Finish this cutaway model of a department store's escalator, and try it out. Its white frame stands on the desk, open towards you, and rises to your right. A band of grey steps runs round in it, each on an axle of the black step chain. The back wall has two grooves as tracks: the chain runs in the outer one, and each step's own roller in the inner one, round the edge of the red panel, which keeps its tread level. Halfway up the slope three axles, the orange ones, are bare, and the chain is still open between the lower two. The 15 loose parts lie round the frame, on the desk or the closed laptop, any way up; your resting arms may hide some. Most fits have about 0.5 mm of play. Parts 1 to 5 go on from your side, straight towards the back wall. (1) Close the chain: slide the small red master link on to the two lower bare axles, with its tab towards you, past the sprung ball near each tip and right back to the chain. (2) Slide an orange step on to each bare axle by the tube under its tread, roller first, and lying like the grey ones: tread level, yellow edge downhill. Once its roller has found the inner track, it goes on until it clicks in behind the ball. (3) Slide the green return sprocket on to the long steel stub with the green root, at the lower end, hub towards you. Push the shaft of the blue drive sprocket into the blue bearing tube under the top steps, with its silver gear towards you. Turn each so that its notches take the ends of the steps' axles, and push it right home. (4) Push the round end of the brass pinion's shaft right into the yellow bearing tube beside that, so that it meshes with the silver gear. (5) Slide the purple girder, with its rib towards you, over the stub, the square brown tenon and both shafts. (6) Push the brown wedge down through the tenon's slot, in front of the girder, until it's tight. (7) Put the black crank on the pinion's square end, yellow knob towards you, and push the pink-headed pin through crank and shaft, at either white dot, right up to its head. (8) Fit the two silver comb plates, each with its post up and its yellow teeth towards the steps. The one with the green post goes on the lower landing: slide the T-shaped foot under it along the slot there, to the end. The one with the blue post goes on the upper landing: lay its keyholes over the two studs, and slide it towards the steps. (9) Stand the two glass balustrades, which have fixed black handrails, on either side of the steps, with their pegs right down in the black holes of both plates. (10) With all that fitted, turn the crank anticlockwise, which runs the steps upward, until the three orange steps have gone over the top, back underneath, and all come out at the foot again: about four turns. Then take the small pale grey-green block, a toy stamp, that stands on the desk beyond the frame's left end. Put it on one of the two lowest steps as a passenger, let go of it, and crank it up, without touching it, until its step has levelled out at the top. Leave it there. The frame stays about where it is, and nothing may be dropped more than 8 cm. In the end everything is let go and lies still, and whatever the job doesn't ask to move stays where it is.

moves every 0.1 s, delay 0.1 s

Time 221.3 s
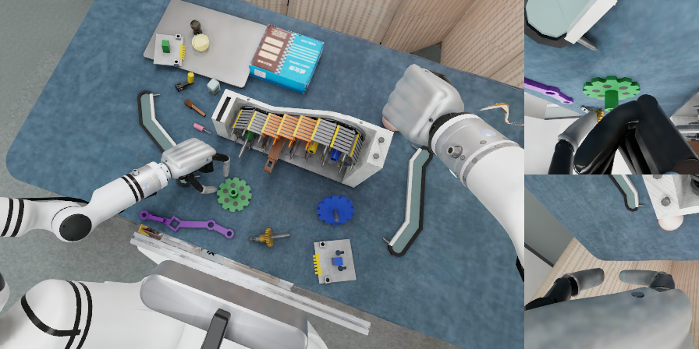C575 R569611301563576512446533577016e601556213 L475674292563564456557499582034e383591263

R516501492508509515500
R516501492508509515500
R516501492508509515500
R516501492508509516500
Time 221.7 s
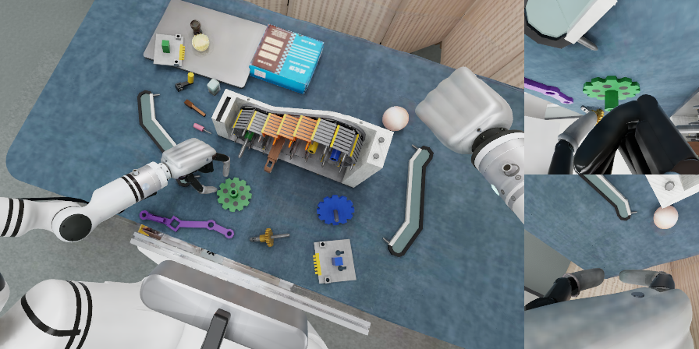C575 R577612298548587514451513586016e602566196 L475674292563564456557499582034e383591263

R517501492508509516500
R517502491508509515500
R517502491509509515500e486524468
R517502492509510516500e485523471
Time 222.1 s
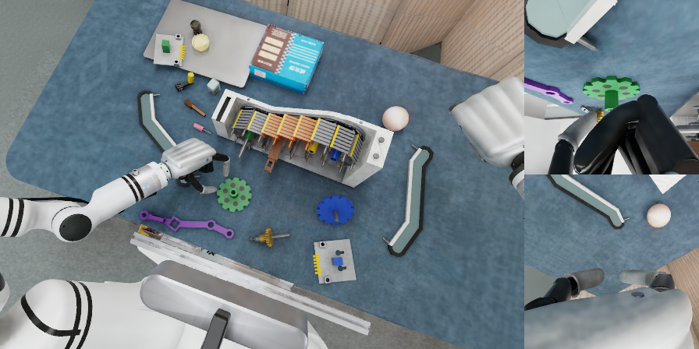C575 R585612295531593519462494592016e599573182 L475674292563564456557499582034e383591263

R516502492508510517500
R516501491508509516500
R517502491509509516500
R517503490509509516500e486508480
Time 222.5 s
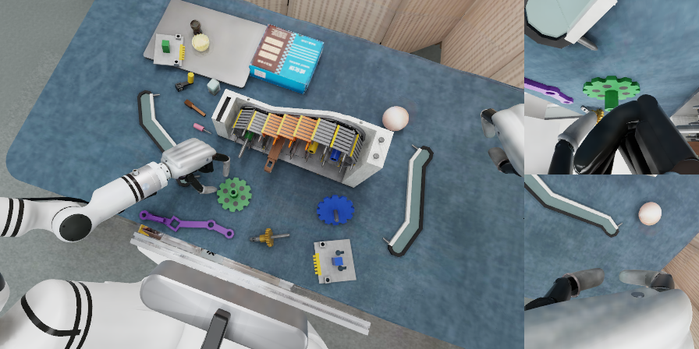C575 R593613292513596527478476595016e594577172 L475674292563564456557499582034e383591263

R516504490508509516500e488503483
R515504490509510518500
R517504490509510516500
R518505488508510515500
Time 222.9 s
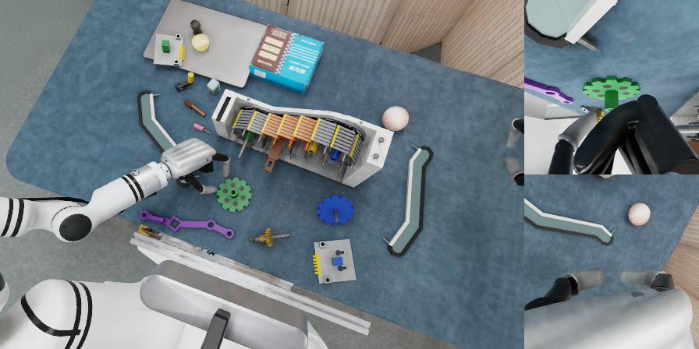C575 R600614289494593537499463593016e591575166 L475674292563564456557499582034e383591263

R519507486508509513500
R518510485508509514500
R518512483508509513500
R513517480506507510500
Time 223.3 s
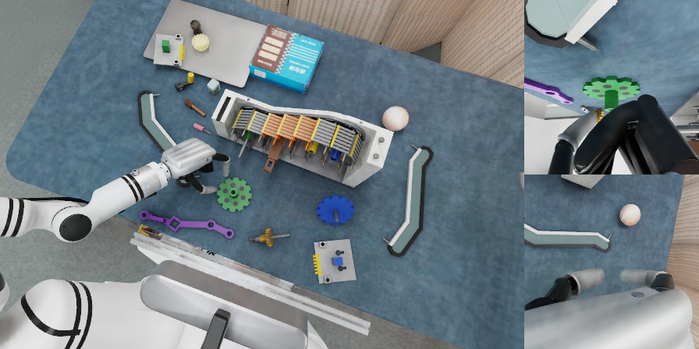C575 R608618283482585549520455587016e590571163 L475674292563564456557499582034e383591263

R509523477504504507500
R506522479503503505500
R503513488502502503500
R500510492
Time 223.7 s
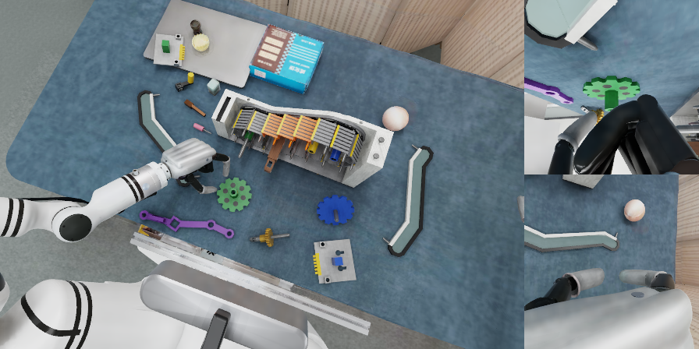C575 R611626275478582553528454584016e588573161 L475674292563564456557499582034e383591263

R500510491
R500512490
R500509492
R500507493501501501500
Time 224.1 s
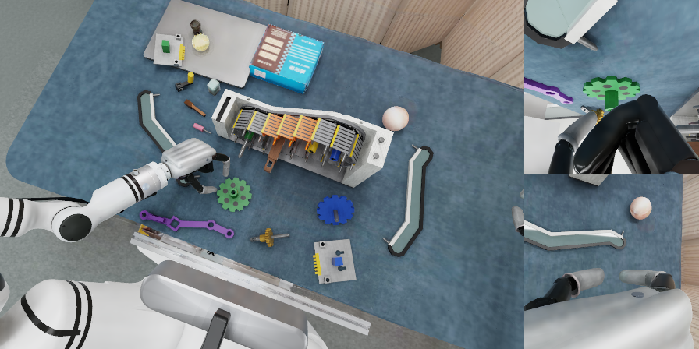C575 R611630272477582553528453584016e588574161 L475674292563564456557499582034e383591263

R500506495
R500505496
R500505496
R500505495501501502500
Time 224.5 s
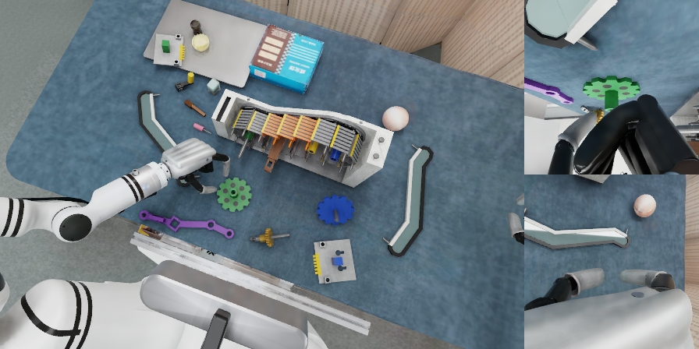C575 R612632269478581554528453584016e587576160 L475674292563564456557499582034e383591263

R500504496
R500502498
hold
hold
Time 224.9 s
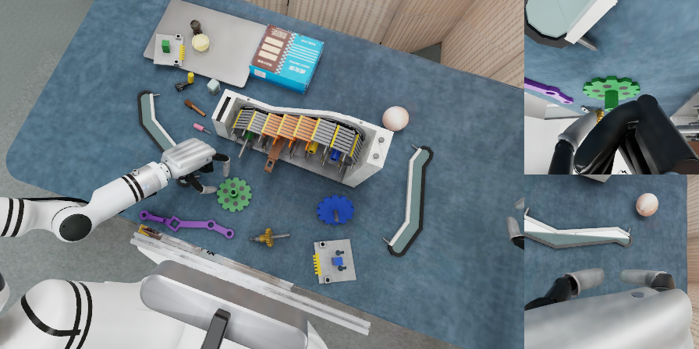C575 R612634268477581554529453583016e587576160 L475674292563564456557499582034e384592263

hold
L506507495
L511512491
L512512489498500500500
L509509492
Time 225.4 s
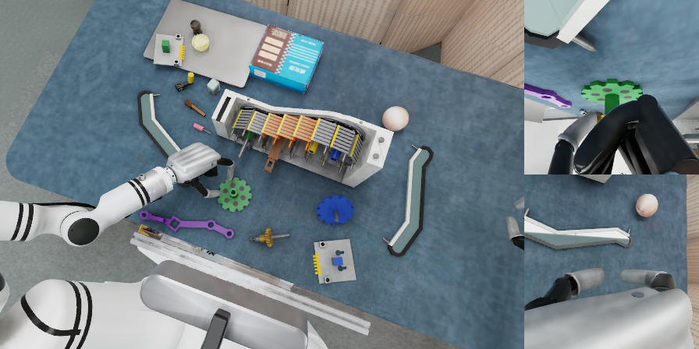C575 R612634268477581554530453583016e587576160 L479678289563564456557500582034e385596262

L507508494
L506507495
L504505497
L504505497
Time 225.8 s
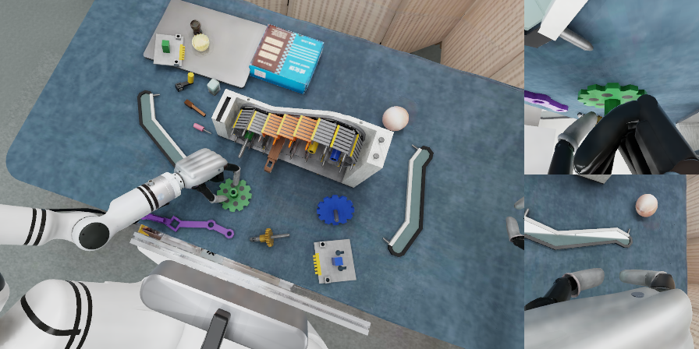C575 R612633268477581554530453583016e587576160 L481681287563564456558500582034e387599261

L504505497
L504505497
L503504498500500500493
L501502499501501500493
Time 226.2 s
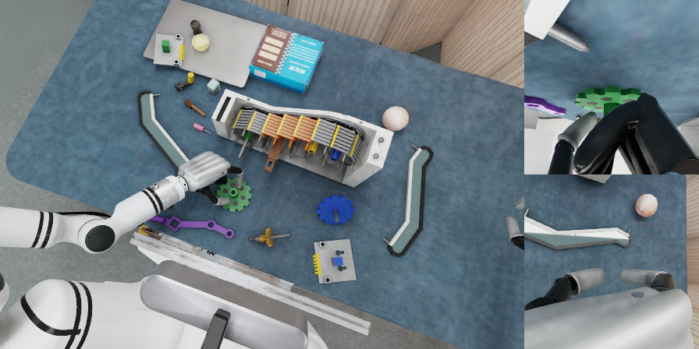C575 R612633268477581554530453583016e587576160 L483682286563564456557500582032e389601260

L501501499501501500491
L501501499500500500494
L501501499500500500477
L500501500500500501480
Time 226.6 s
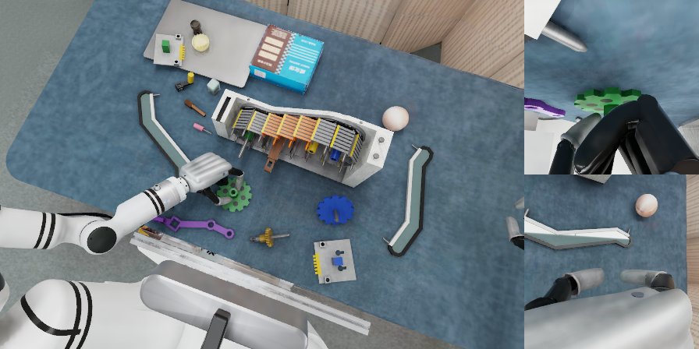C575 R612633268477581554530453583016e587576160 L483683286563564456558500582019e389602260

L500501500500500501485
L499501500499500500485
L499501500500500500485
hold
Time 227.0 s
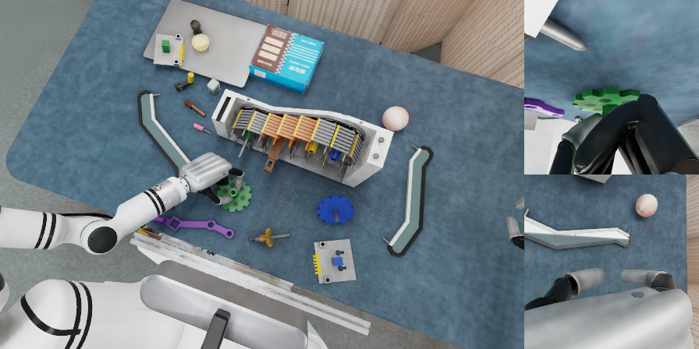C575 R612633268477581554530453583016e587576160 L483683286563564456558500582019e389602260

hold
hold
hold
L499491500
L500481500
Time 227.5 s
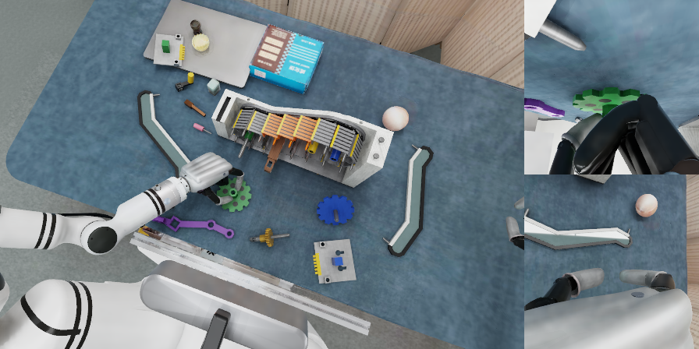C575 R612633268477581554530453583016e587576160 L483682285562565456558500581019e389601260

L501484501
L501493502
L500498501
L501498501
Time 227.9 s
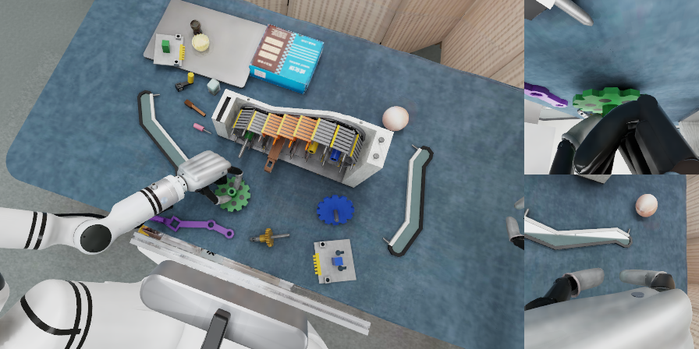C575 R612633268477581554530453583016e587576160 L483679286562565456558500582019e387599260

L502498501
L502498501
L501498501
hold
hold
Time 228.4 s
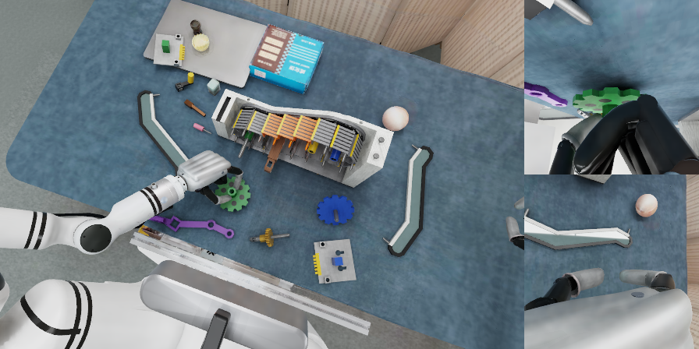C575 R612633268477581554530453583016e587576160 L483678286562564456558500582019e387598261

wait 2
L500490501503503501490
L500480502507505502490
L500485503511507503490
L499494503513509504490
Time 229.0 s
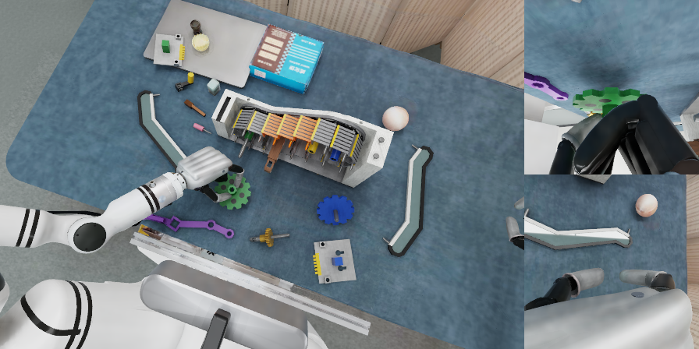C575 R612633268477581554530453583016e587576160 L483673287558570458563494578019e386596262

L500499502515511505490
L499501503515510505490
L499501503514510505490
L499501503515510505490
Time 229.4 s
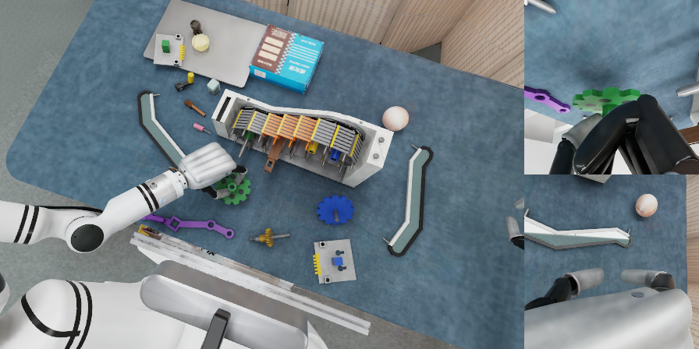C575 R612633268477581554530453583016e587576160 L483672288546582467574484565019e386595264

L499500503515510505490
L499500502514511505490
L499500503515511505490
L499501504515510505490
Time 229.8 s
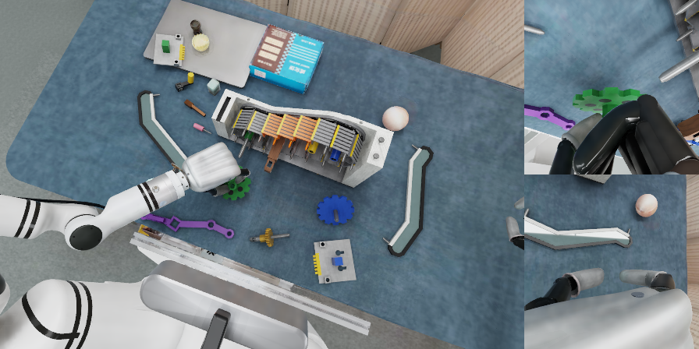C575 R612633268477581554530453583016e587576160 L483672289535591479585478548019e387594267

L499501503515510505490
L499501503515510505490
L499501503515510505490
L499500503515511505490
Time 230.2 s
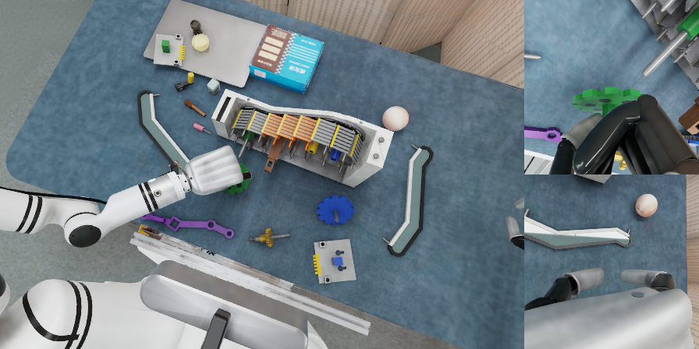C575 R612633268477581554530453583016e587576160 L483671291526596495592476531019e388593269

L499500503514511504490
L499501503515510504490
L499501503515510505490
L500500502514510505490
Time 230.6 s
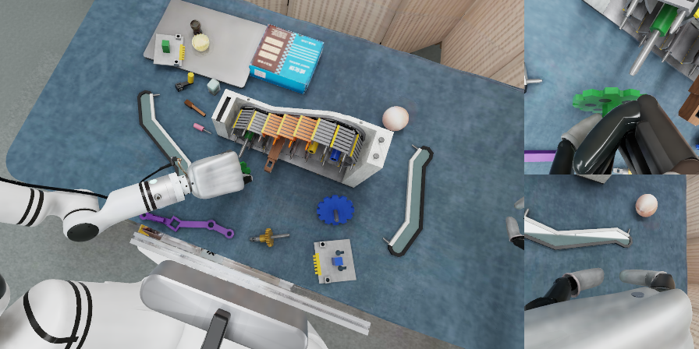C575 R612633268477581554530453583016e587576160 L483671292520597512597478512019e390592272

L499500503515511505490
L498502503515511505490
L499501503515510505490
L499500503515510505490
